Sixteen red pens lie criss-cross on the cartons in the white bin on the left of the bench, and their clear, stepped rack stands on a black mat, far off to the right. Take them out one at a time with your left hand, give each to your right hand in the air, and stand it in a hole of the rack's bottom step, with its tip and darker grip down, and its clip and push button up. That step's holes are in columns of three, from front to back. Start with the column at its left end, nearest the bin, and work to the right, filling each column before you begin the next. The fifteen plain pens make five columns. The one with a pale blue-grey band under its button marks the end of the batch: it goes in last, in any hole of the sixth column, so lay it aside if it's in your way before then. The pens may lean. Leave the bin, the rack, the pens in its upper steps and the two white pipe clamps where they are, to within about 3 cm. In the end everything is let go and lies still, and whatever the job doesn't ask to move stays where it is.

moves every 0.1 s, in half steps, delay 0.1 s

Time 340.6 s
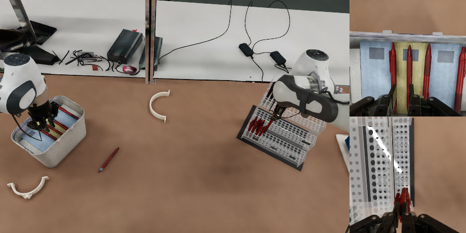C555 R624726410500600499449499414009e628616298 L395741397500600498549502587023e370618297

R494520517 L503524518
R494522517 L502524515
R493522519 L503524514
R495520520 L502520513
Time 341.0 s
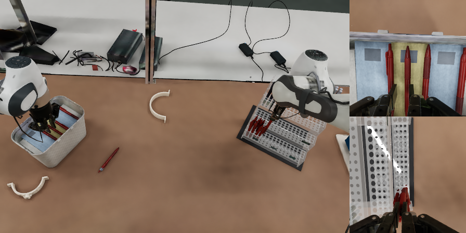C555 R624727410500600498449499414009e628616299 L396743398500600498549502587023e370619298

R498518520 L502516513
R499518521 L502510513
R499516521 L503508511
R499516521 L503506511
